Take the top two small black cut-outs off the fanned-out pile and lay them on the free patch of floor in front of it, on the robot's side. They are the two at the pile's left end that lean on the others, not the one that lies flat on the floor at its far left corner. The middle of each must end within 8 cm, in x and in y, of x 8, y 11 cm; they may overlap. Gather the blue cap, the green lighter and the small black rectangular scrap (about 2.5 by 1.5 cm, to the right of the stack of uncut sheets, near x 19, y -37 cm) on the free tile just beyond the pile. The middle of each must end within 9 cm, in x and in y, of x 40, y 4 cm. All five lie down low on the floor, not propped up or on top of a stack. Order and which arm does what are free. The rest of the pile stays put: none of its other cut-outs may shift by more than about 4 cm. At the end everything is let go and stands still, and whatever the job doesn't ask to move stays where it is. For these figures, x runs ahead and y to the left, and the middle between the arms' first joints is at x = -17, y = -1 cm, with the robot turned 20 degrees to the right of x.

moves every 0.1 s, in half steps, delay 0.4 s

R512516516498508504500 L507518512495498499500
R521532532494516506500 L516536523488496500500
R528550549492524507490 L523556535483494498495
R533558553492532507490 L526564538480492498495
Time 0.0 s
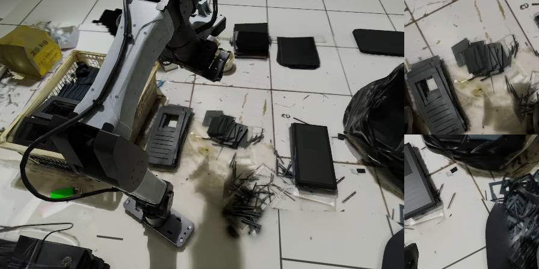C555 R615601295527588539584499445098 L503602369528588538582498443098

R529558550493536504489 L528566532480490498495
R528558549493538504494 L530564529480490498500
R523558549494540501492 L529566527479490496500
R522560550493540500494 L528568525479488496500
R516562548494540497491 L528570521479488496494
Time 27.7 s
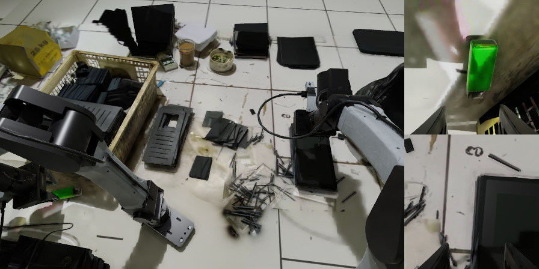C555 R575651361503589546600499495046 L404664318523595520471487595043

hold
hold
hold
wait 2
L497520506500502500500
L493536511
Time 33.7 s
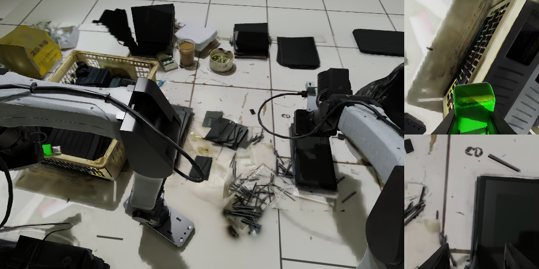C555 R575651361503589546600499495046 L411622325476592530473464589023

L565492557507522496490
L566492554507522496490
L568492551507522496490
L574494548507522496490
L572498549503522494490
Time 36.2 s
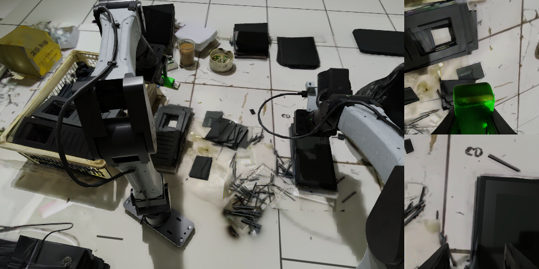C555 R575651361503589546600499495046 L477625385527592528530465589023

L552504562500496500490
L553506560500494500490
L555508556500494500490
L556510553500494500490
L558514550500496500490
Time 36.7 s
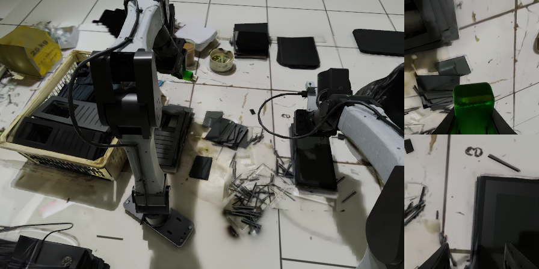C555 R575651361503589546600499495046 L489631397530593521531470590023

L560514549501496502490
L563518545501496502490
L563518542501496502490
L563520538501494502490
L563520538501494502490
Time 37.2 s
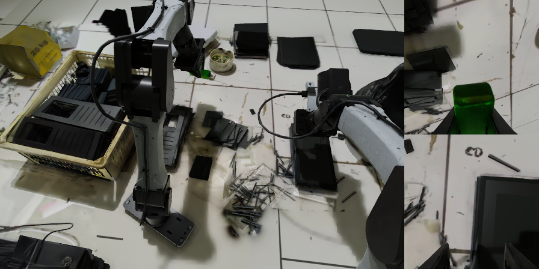C555 R575651361503589546600499495046 L503638406531594515531476592023

L566522534501494502490
L565524532501496502490
L566526527501496502490
L565528525501496502490
L566530522
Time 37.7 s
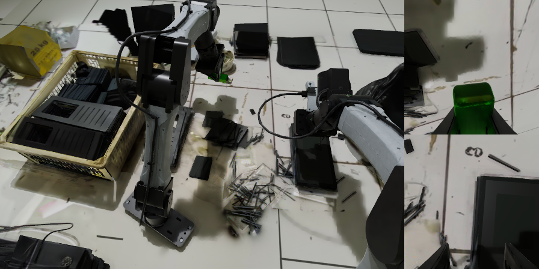C555 R575651361503589546600499495046 L518648411531595509532481593023

L565532520503494501490
L560536516501492502490
L554536518503492501490
L533522518503492501490
L520518514503492501490
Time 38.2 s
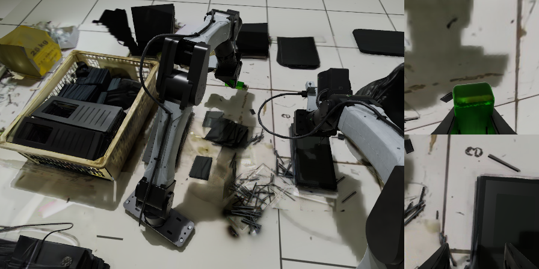C555 R575651361503589546600499495046 L532658413530595505532485593023

L512516514503492501490
L510518513503494501490
L508524502499494503490
L504526500
L502524496
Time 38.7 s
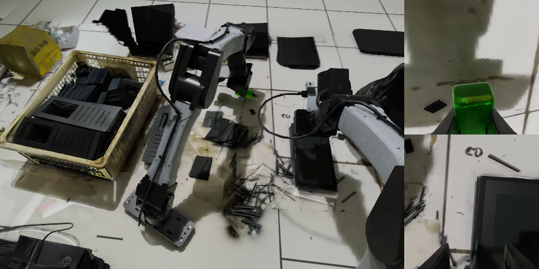C555 R575651361503589546600499495046 L541668413530595503530488595023

L498518497
L497516499
L499518503
L501522502
L500524500
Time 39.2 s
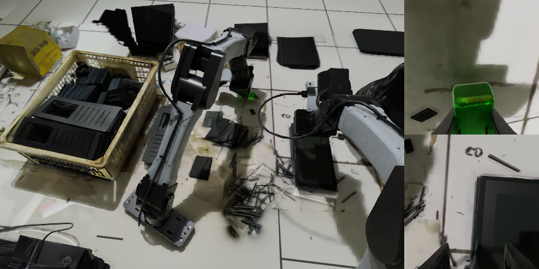C555 R575651361503589546600499495046 L543672414530595504527487595023

L499518498
L496510500
L496506500
L495504503
L495504503
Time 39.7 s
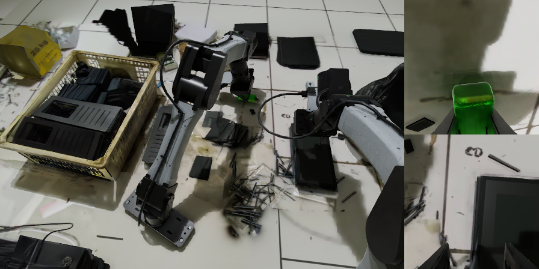C555 R575651361503589546600499495046 L544675414530595504527487595023

L497504502500498504525
L495504503500498504525
L495502503500498504515
L495502503
L495500503
L495500503
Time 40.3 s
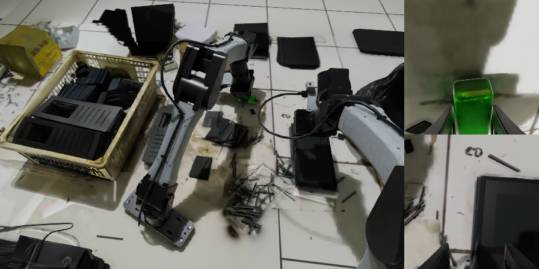C555 R575651361503589546600499495046 L544675414530595503527488596038

L495500503
L495500503
L495500503
L495500503
L497500502
L499498503
L500496504
L502496503
L503496505
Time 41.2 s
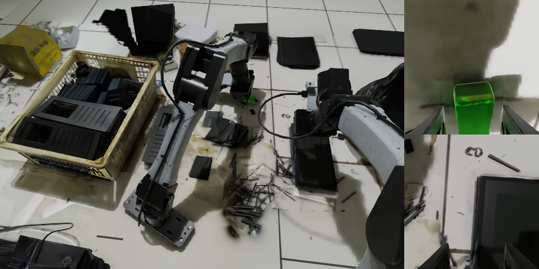C555 R575651361503589546600499495046 L544676414529596504527488596046

L503496505
L503496505
L503496505
L503496505
L500450512512502505500
L498404520522504510500
L485372522532504519500
L472352520538506526500
L453370522536504535500
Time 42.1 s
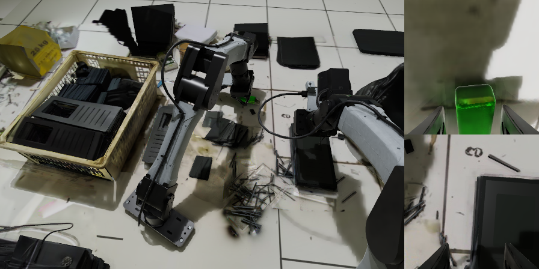C555 R575651361503589546600499495046 L543676414527596503527489596046

L441394529534504538500
L424436537528500541500
L413466541523498544500
L408480544519496542500
L406490549517496541500
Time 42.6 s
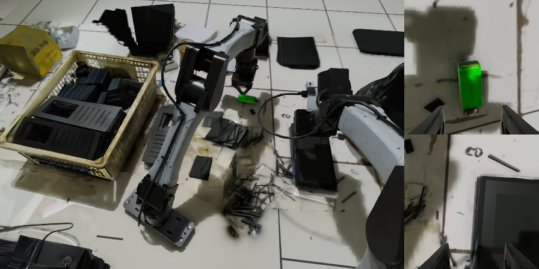C555 R575651361503589546600499495046 L539661414510599512531485594046

L396508548511492540505
L391516544509492541505
L420508530505494529500
L422504524504496530500
L416508527505496532500
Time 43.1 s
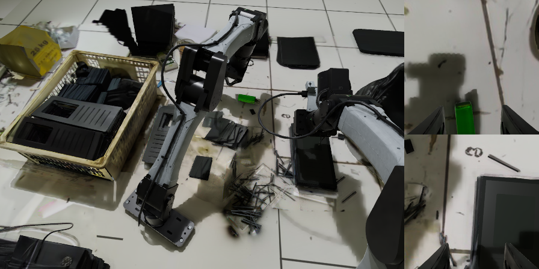C555 R575651361503589546600499495046 L526657420485596523533483593047

L403506532506494538500
L392504532505492541500
L391504530504492544505
L392500529504492544505
L394494528504492544500
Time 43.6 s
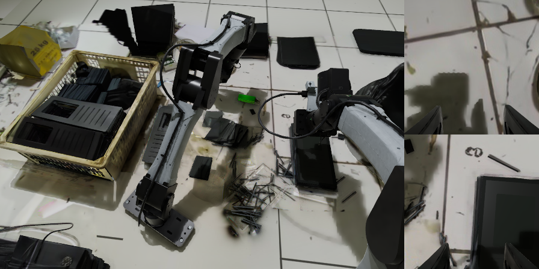C555 R575651361503589546600499495046 L512660425466591525531485594050

L391488528504494544500
L390482526504494546500
L390480522502494547500
L419484516500496537500
L429490513497498532506
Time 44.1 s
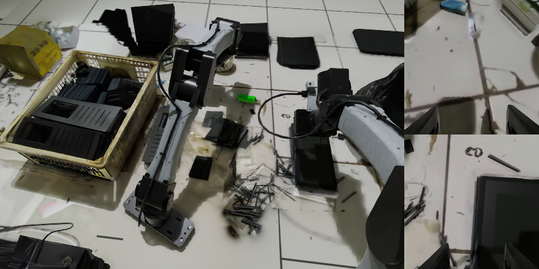C555 R575651361503589546600499495046 L494663430444579524527491596055

L436494509498498529506
L435498507495498528500
L442500503495498524500
L449510504495500519500
L457512502496500514500
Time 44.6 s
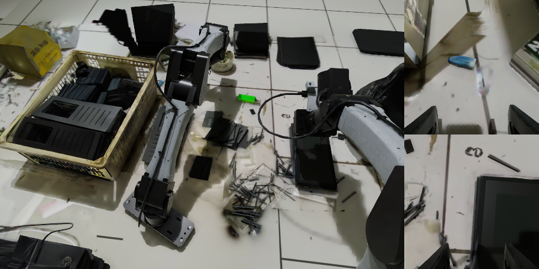C555 R575651361503589546600499495046 L479663433427565522525496597059

L461514497493500511500
L463510496492500509500
L465510499493500508500
L466514497493500508500
L467512496493500508500
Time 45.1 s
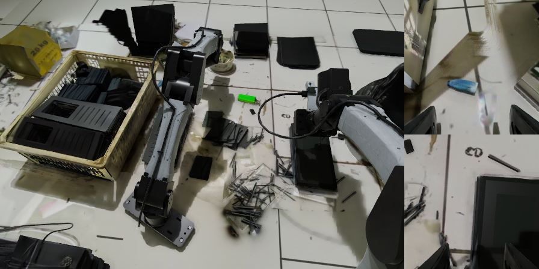C555 R575651361503589546600499495046 L473665435421558521524497597060

L473508493492500507500
L477502492492500507500
L480504493492500507500
L480508493492500507500
L480508493494500506500
